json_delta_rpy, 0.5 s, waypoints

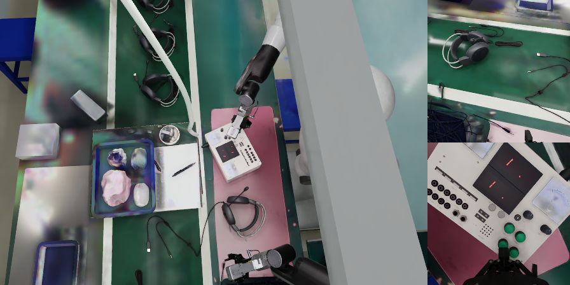R 287 -189 107, 10 19 -98, 88 -48 0, 0. L 370 411 175, 63 16 -76, 26 -97 0, 69. Camera 435 356 1499, -2 -33 -94, -100 5 0

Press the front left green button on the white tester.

{"right": {"position": {"x": 2.4, "y": 4.4, "z": -15.6}, "rotation": {"roll": -0.2, "pitch": -0.3, "yaw": 0.1}}, "left": {"position": {"x": 0.0, "y": 0.1, "z": -0.1}, "rotation": {"roll": 0.0, "pitch": 0.1, "yaw": 0.0}, "grip": 1.00}}
